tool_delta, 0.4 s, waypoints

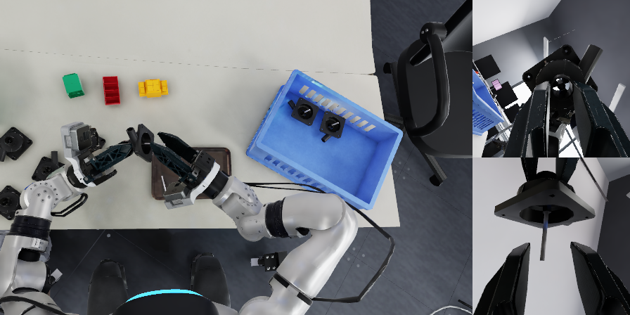R -8 645 161, -81 -18 56, -32 -66 -68, 31. L -61 674 160, 76 -55 36, -36 -81 -47, 17. Camera 860, 18 96 21, 98 -18 0

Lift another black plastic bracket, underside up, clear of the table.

R506504500542550567530 L500500500500500500483
